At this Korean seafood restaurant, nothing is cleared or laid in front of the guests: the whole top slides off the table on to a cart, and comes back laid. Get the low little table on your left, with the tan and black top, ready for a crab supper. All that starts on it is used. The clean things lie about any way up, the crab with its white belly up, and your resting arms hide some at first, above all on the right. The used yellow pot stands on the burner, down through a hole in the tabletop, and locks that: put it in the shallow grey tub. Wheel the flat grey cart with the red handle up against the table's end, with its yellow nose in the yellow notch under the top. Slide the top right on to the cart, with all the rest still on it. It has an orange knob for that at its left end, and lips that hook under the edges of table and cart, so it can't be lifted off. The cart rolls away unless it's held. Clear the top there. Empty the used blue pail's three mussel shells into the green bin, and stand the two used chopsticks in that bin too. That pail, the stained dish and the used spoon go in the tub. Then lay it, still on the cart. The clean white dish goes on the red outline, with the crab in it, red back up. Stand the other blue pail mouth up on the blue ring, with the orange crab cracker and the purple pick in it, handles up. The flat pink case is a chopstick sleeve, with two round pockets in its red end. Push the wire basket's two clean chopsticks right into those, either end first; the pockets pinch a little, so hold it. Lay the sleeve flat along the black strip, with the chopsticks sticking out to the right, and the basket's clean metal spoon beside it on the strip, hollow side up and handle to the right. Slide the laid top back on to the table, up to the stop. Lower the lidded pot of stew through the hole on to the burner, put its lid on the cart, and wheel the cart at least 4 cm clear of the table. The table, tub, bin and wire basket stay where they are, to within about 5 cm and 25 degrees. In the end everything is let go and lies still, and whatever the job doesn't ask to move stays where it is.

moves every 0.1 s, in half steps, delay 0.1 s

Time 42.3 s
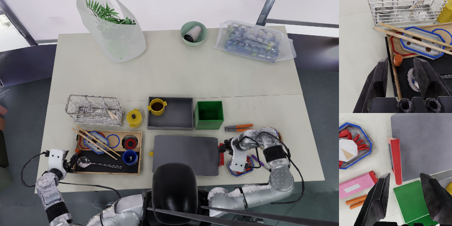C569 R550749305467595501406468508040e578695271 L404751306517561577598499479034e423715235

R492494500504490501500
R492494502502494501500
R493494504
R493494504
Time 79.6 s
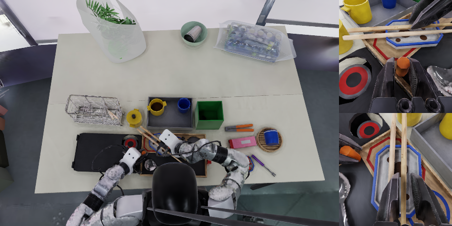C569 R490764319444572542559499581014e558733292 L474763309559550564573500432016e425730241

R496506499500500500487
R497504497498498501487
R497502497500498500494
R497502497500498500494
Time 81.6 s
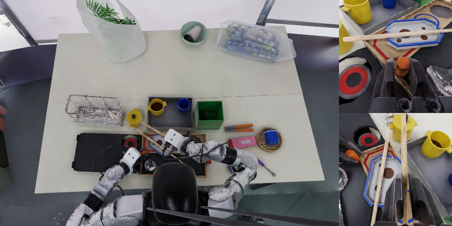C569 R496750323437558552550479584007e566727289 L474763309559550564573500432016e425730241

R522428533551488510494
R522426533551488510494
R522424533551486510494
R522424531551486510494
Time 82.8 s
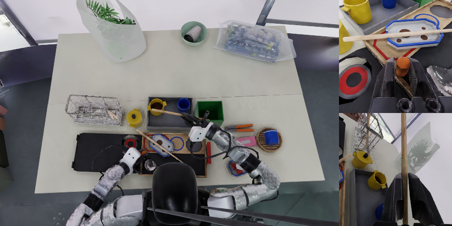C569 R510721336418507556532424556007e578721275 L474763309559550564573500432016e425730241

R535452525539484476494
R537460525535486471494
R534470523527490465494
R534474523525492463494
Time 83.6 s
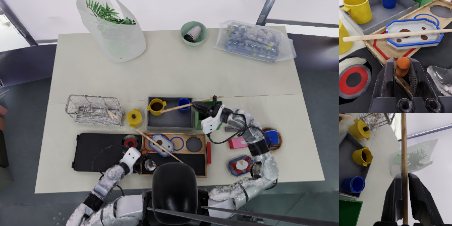C569 R519714342416529546485407532007e575714283 L474763309559550564573500432016e425730241

R526496517511498459494
R526496517511496459494
R526496517511496459494
R526496517512496457494
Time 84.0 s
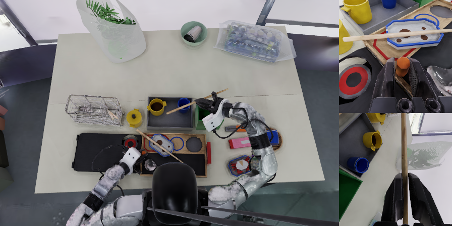C569 R522715345425548546459412525007e573709287 L474763309559550564573500432016e425730241

R528496517510496457494
R526496517511496459494
R526496517511496459494
R526498517510496457494
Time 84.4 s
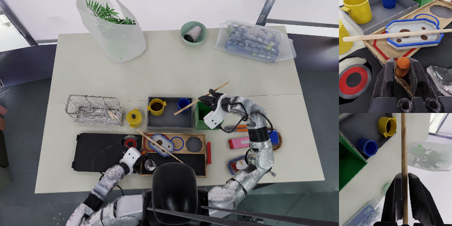C569 R526715348439564547436426518007e569705291 L474763309559550564573500432016e425730241

R525496515510496457494
R528498517510496457494
R528498517512496457494
R525498515512496457494
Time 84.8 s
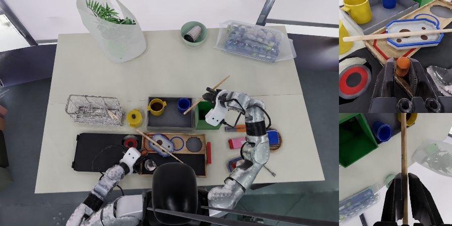C569 R530715350457575550417445511007e564700295 L474763309559550564573500432016e425730241

R525496515510496457494
R524496516510494457494
R525496515510494457494
R527496515512496457494
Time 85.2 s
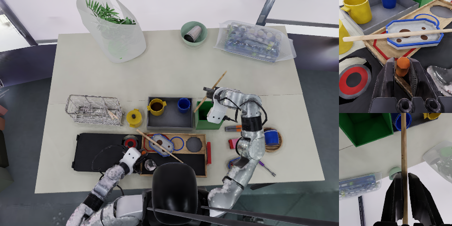C569 R535715353476581553405469505007e559695297 L474763309559550564573500432016e425730241

R524496516512496457494
R521498515512494457494
R517526508509494466494
R515554502509496474494
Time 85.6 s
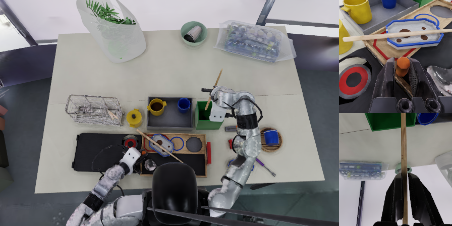C569 R539718355496582557400495500007e558695297 L474763309559550564573500432016e425730241

R504544499506496486494
R493538498509496495494
R491546497507498502494
R494554493505500503494
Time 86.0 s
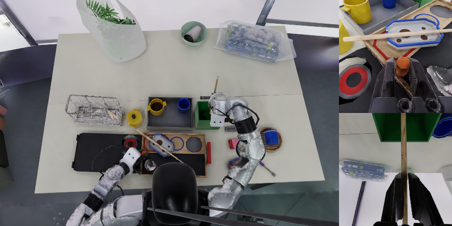C569 R541731353502582557400503499007e562701296 L474763309559550564573500432016e425730241

R489524499507500504494
R492516502507500504494
R495516504507500504494
R499518502506500505494
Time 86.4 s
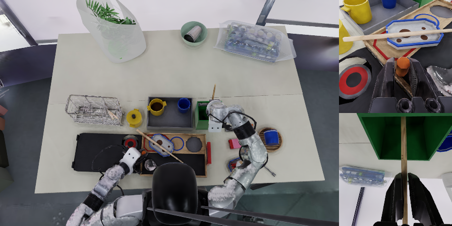C569 R540739352501582557400503498007e565707295 L474763309559550564573500432016e425730241

R497512503506502505494
R497506505506502505494
R497502505506502505494
R497502505506500505494
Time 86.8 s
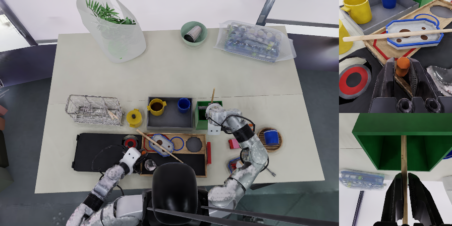C569 R539743351501582558400502498007e567709294 L474763309559550564573500432016e425730241

R499502504506500505494
R500500506505502503494
R500498506505502503494
R500494506505502503516
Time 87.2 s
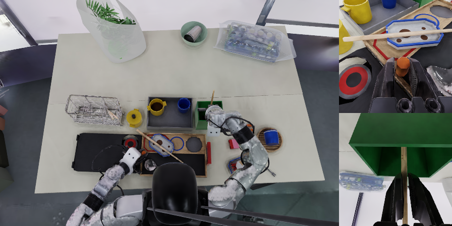C569 R540746351501581558400502498007e567711293 L474763309559550564573500432016e425730241

R497492505503500503516
R500490506503502503512
R500488506
R500488506
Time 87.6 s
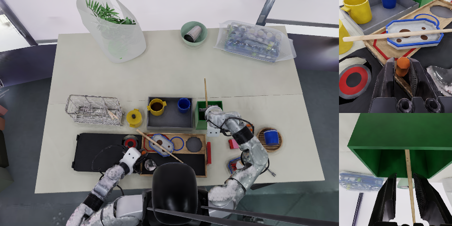C569 R539746351501581558400502498022e567711293 L474763309559550564573500432016e425730241

R500488506
R498490507
R499492504
R499494502
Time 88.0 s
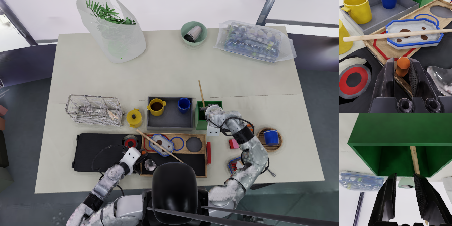C569 R540745351501581559400501499022e567711293 L474763309559550564573500432016e425730241

R498496501
hold
hold
hold
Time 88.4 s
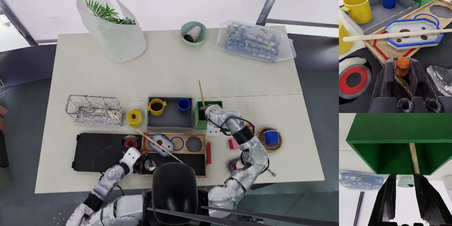C569 R539745352500580559400501499022e568710293 L474763309559550564573500432016e425730241

hold
R500482487
R501466475
R498446457
R492438446
R483460457493500519518
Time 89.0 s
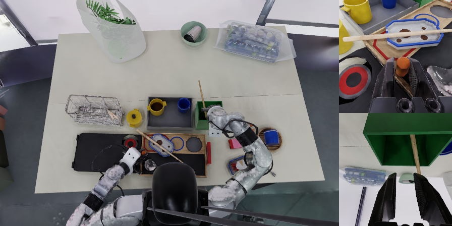C569 R541735346502579561400502500022e570707290 L474763309559550564573500432016e425730241

R473488473487504533518
R471504486483508542510
R470506490485510546500
R472504491485510546500
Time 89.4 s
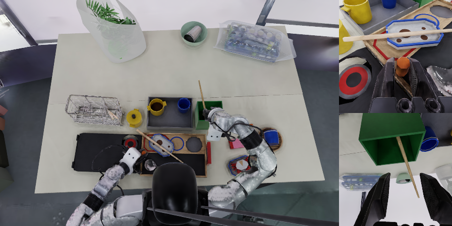C569 R536734342487582556402481504040e572706288 L474763309559550564573500432016e425730241

R472502491485510546500
R472502491485510546500
R472502491485510546500
R472500491485510546500
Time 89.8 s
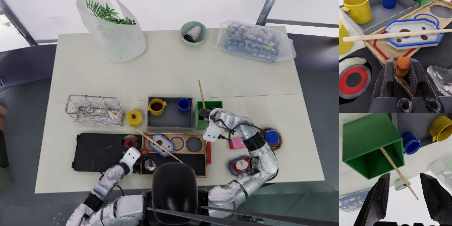C569 R531734341468580550411457512040e573708286 L474763309559550564573500432016e425730241

R471500492485510546500
R471500492486510546500
R472498491486510546500
R472496491486510546500
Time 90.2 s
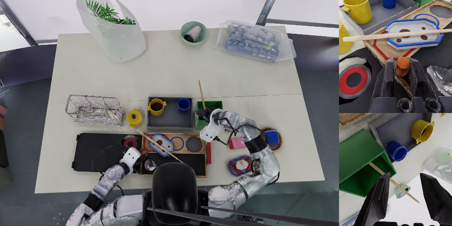C569 R527734340451573547426436522040e575710284 L474763309559550564573500432016e425730241

R471494492486510546500
R471496492486508546500
R471496492486508546500
R472494491486510546500
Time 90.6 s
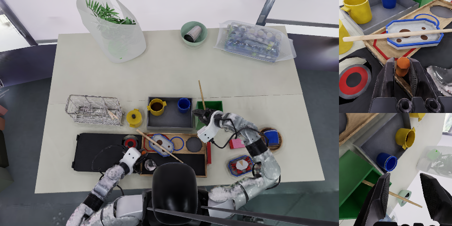C569 R522734339436562545446422531040e576713282 L474763309559550564573500432016e425730241

R470494490485510548500
R470494490485510548500e502536487
R471494492487508548500e500538487
R471490494489508547500
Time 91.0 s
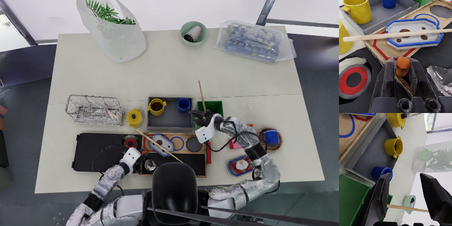C569 R517734337424547545472414541040e577718279 L474763309559550564573500432016e425730241

R473488493488510545500
R472492491486510546500
R472494490485510546500
R470498490484510544500
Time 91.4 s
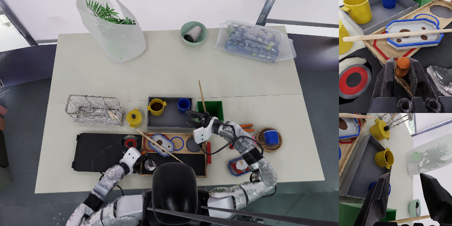C569 R513733337417529548498413548040e577724277 L474763309559550564573500432016e425730241

R470498490481512543500
R466502489478514540500
R462508486473516537500
R458518483467516531500
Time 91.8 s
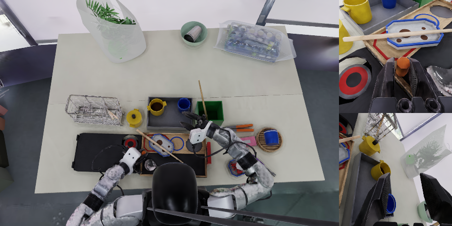C569 R507733336416513553523421556040e575730276 L474763309559550564573500432016e425730241

R455524482462518526500
R453530481457518517500
R452536479455518511500
R451540477455516503500
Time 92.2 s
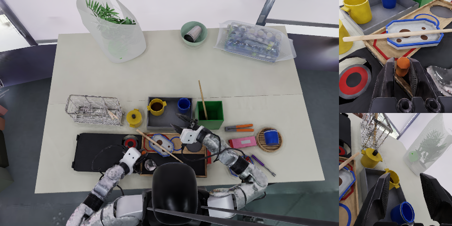C569 R499736334421515560540438568040e571734278 L474763309559550564573500432016e425730241

R453544476454514499500
R455548476452514493500
R457550475452514491500
R459552475451512490500
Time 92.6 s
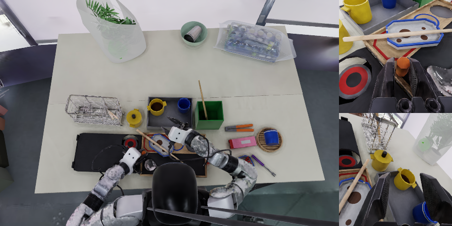C569 R491740332427531562547457577040e562738285 L474763309559550564573500432016e425730241

R462550476450512488500
R465548479452514487500
R465548481454514486500
R469546480457512488500
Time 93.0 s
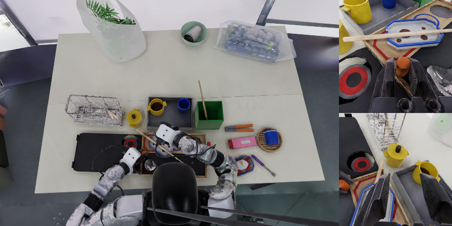C569 R483746329434550556552477582040e547740291 L474763309559550564573500432016e425730241

R474540483463510488500
R479534485470508490500
R482524482479502494500
R480518481482500497500
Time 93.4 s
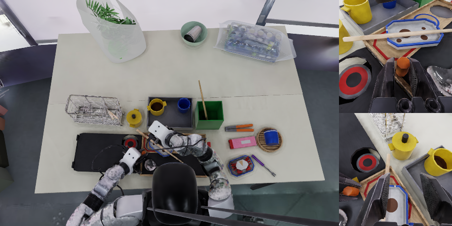C569 R479751328441563551557489581040e537740293 L474763309559550564573500432016e425730241

R480514483485500498500
R476514482485498498500
R478514482485498498500
R478512483485500498500e495488510
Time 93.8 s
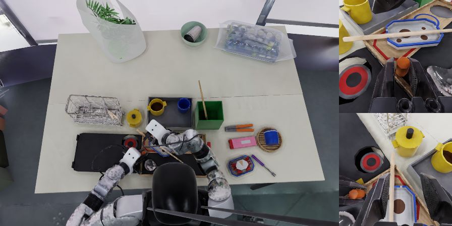C569 R478753328444568547560494580040e534739294 L474763309559550564573500432016e425730241

R478512482485500498500e499486511
R480510481489498499500
R482510480492496500500
R487506485496494501500
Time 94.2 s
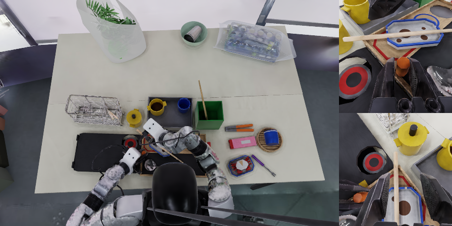C569 R476754327446571544561498579040e534737296 L474763309559550564573500432016e425730241

R488504487
R490502486
R491502490
R493500492
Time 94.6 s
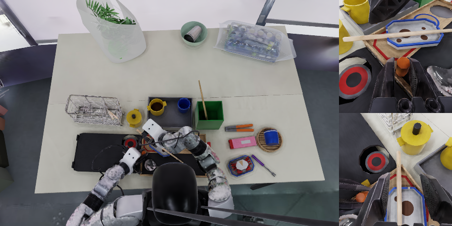C569 R475755326444572542560499580040e534737296 L474763309559550564573500432016e425730241

R496502495
R497500497
hold
hold
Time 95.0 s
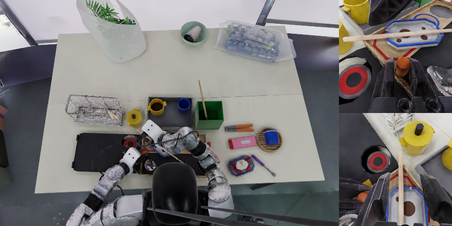C569 R475755325444571542559499581040e534737295 L474763309559550564573500432016e425730241

hold
hold
R487516506500500500485
R476530511499500498485
R474536518499502498492
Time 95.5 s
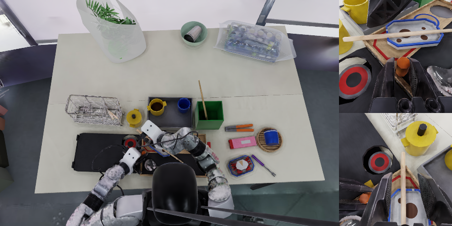C569 R472757326443572541559500581027e533737296 L474763309559550564573500432016e425730241

R480530516e505488509
R481520514e505486509
R484516511
R486514508
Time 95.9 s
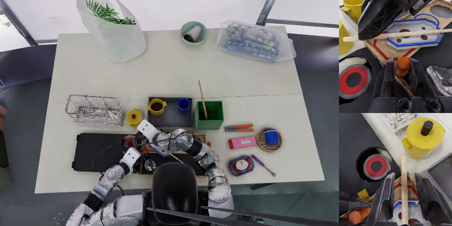C569 R469762328444572541559500581026e533736296 L474763309559550564573500432016e425730241

R491512511
R491510511
R491508513
R491506513
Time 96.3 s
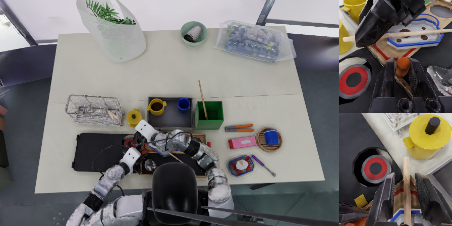C569 R467764329444573541559500581026e532736296 L474763309559550564573500432016e425730241

R495502510502502501474
R498500507502500501474
R499496502501500502489
hold
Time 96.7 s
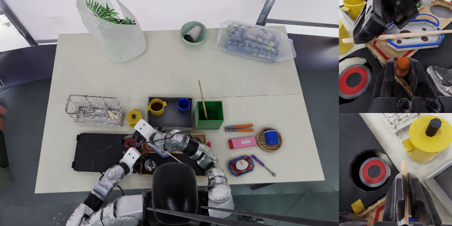C569 R467765329444572541559500581005e532736297 L474763309559550564573500432016e425730241

R501498504
R501498504
R501498504
R501498504
R501498504
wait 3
R501472502
R502446506502502501496
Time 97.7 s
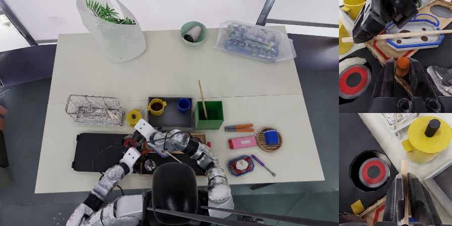C569 R467764331444572542560499580005e532734297 L474763309559550564573500432016e425730241

R509420531503510512496
R516406554507518523496
R527400576511524530496
R530400581512526534496
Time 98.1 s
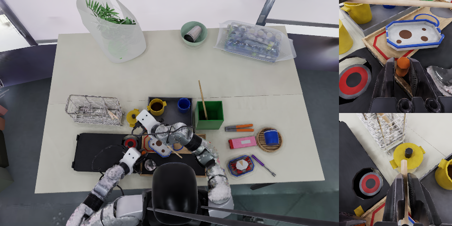C569 R470748340443564552568501574005e533730300 L474763309559550564573500432016e425730241

R533400584515526535496
R540404586518528532496
R553412588524528531496
R561416586528526529496
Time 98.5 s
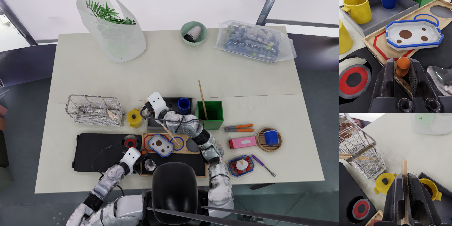C569 R477732355441546567578508562005e537726302 L474763309559550564573500432016e425730241

R568416582531524528496
R573420578533522526496
R581420568536522523496
R587418562539520518496
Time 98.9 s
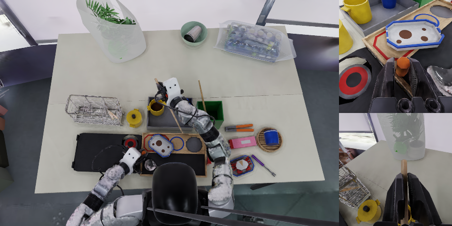C569 R490718369447523581584510553005e543725302 L474763309559550564573500432016e425730241

R588416551542518515496
R590418544543518512496
R586434531544516508496
R583448521542514502496
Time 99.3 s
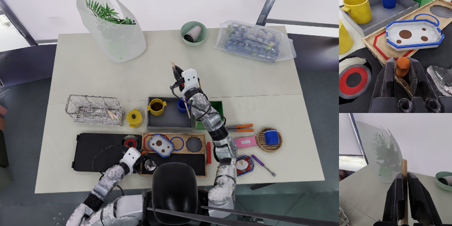C569 R505705377455497589589504545005e549725300 L474763309559550564573500432016e425730241

R557466510531510499496
R557472502534508496496
R568478498540508494496
R572504489536510495496
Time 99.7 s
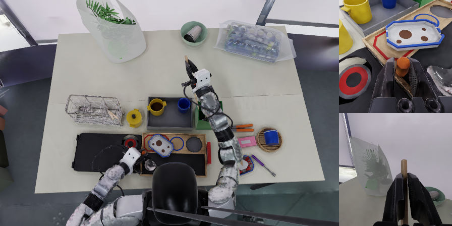C569 R517701379460480589592494540005e553728297 L474763309559550564573500432016e425730241

R560528478528506496496
R543530475520504496496
R529532472516502497496
R522546470510500499496
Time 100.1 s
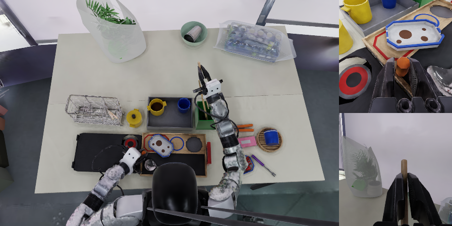C569 R526708375463470588593488535005e557735292 L474763309559550564573500432016e425730241

R518552470
R510530478
R507522481
R508526483
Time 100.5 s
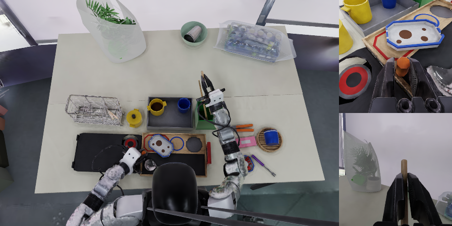C569 R529716371463468587593488535005e559739287 L474763309559550564573500432016e425730241

R510532485
R509526487
R507520489
R505518490
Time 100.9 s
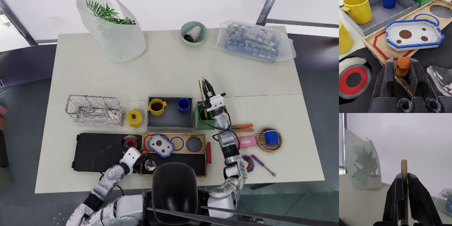C569 R530721369463468587593488535005e559741284 L474763309559550564573500432016e425730241

R504516493
R504516493
R504516493
R504516493
